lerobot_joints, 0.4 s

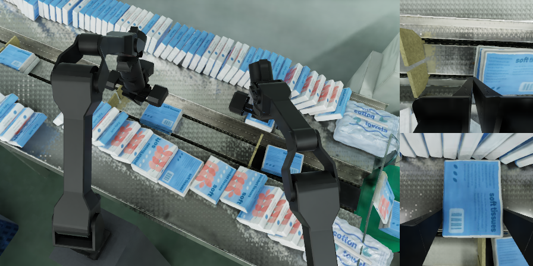R joints 31 159 130 -41 11 29, 517 27 69, 37 1 -93, 1 -100 0, 86. L joints 19 140 95 -47 0 17, 406 389 66, -3 -1 -100, 4 -100 1, 0. Camera -1 -13 864, 43 21 -88, 43 -90 0
{"right_j1.pos": 31.1, "right_j2.pos": 159.2, "right_j3.pos": 129.5, "right_j4.pos": -41.3, "right_j5.pos": 10.8, "right_j6.pos": 28.8, "right_grip.pos": 100, "left_j1.pos": 18.7, "left_j2.pos": 140.1, "left_j3.pos": 95.3, "left_j4.pos": -47.0, "left_j5.pos": 0.3, "left_j6.pos": 16.6, "left_grip.pos": 0}

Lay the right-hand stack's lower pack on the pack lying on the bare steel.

{"right_j1.pos": 31.1, "right_j2.pos": 157.5, "right_j3.pos": 129.0, "right_j4.pos": -42.2, "right_j5.pos": 10.8, "right_j6.pos": 28.7, "right_grip.pos": 100, "left_j1.pos": 18.7, "left_j2.pos": 140.1, "left_j3.pos": 95.3, "left_j4.pos": -47.1, "left_j5.pos": 0.3, "left_j6.pos": 16.6, "left_grip.pos": 48}
